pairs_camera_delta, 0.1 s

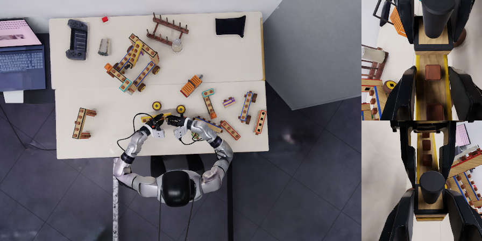R -60 -4 1366, -90 -21 37, -12 -71 -70, 31. L -97 -15 1383, 65 -58 49, 11 71 70, 31. Camera 1505, 0 -5 -100

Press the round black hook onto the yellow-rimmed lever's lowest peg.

R: position x=+0 y=+0 z=+2 rotation rx=-0.1 ry=+0.3 rz=+0.1 grip=-31 | L: position x=+1 y=+1 z=-1 rotation rx=+0.1 ry=+0.1 rz=+0.2 grip=-31
